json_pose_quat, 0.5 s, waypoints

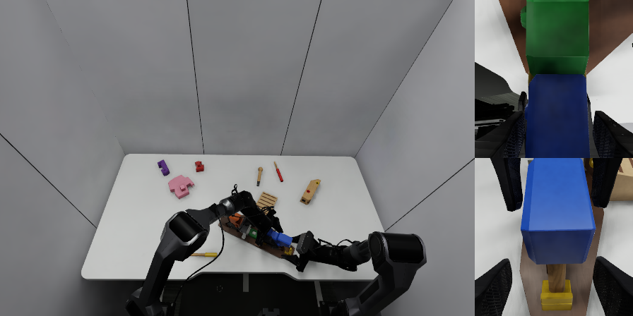R 222 -155 45, 35 71 -61, 90 -44 0, 63. L 248 -110 77, -31 -64 -70, 90 -44 -1, 52. Camera -101 59 970, 63 -2 -77, 0 -100 2
{"right": {"position": [0.222, -0.155, 0.045], "rotation": [0.235, -0.762, -0.473, -0.376], "gripper": 0.063}, "left": {"position": [0.248, -0.110, 0.077], "rotation": [0.202, 0.782, 0.491, -0.328], "gripper": 0.052}}

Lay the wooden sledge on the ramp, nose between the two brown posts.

{"right": {"position": [0.217, -0.194, 0.134], "rotation": [0.121, -0.768, -0.437, -0.452], "gripper": 0.064}, "left": {"position": [0.260, -0.037, 0.172], "rotation": [0.262, 0.838, 0.406, -0.253]}}
